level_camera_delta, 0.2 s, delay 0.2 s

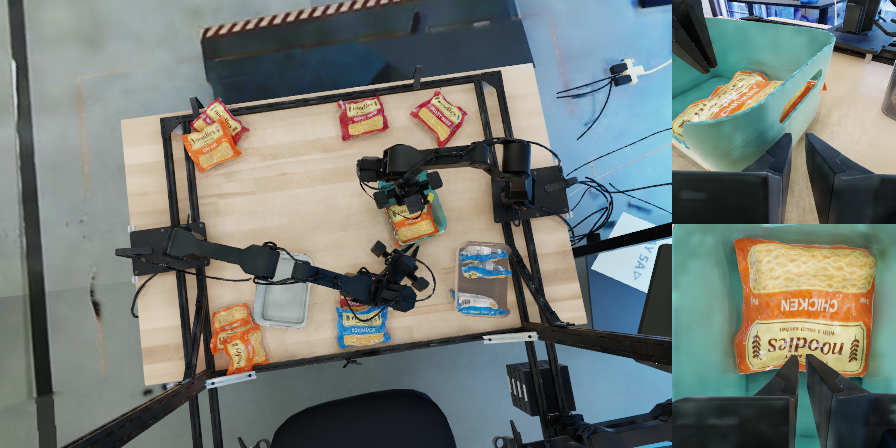R 202 1381 266, 22 93 -29, -94 12 -32, 3. L 214 1406 146, 60 35 72, 76 3 -64, 9. Camera 1448, 0 99 15, 100 0 0

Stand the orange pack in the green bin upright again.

R496502510497501499499 L500500500500500500501
